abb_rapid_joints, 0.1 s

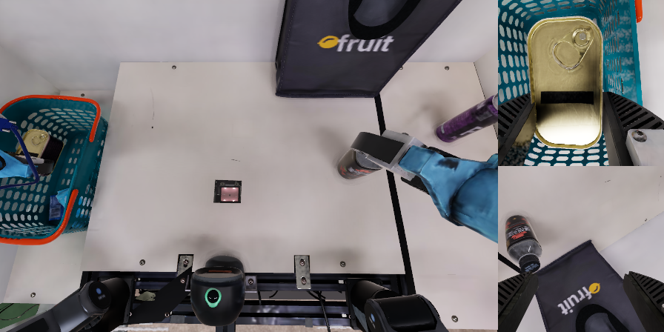R joints 5 53 -66 11 71 31, 231 -212 438, 58 24 -78, 26 85 46, 96. L joints 36 87 -61 -11 52 56, 285 463 256, 30 5 -95, -21 -97 -12, 55. Camera 141 -25 731, 28 1 -96, 1 -100 -1
T_ROB_R: MoveAbsJ [5.4,52.6,-66.0,11.4,70.5,30.8], vmax, fine, tool0;
T_ROB_R: g_MoveTo 95.9;
T_ROB_L: MoveAbsJ [36.3,87.5,-61.1,-10.7,52.2,55.9], vmax, fine, tool0;
T_ROB_L: g_MoveTo 54.7;

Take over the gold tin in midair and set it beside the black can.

T_ROB_R: MoveAbsJ [6.9,55.0,-65.7,13.6,69.3,36.9], vmax, fine, tool0;
T_ROB_L: MoveAbsJ [32.0,83.8,-63.2,-10.4,56.8,57.0], vmax, fine, tool0;
T_ROB_L: g_MoveTo 14.4;
